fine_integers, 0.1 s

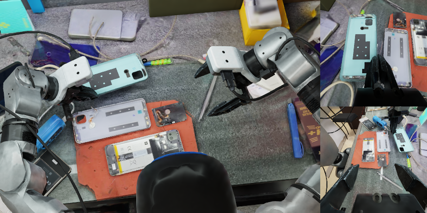R 296 -81 147, -12 74 -66, 99 12 -5, 82. L 368 147 47, 15 -69 -71, -97 -24 3, 1. Camera -68 46 882, 42 -5 -90, -11 -99 0
29559,-8124,14653,-16091,-17723,-6756,8153,36783,14650,4713,20008,-15458,7951,102

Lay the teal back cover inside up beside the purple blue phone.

30080,-8632,15448,-16012,-17864,-7081,8207,36975,14781,2780,20018,-15648,7880,0
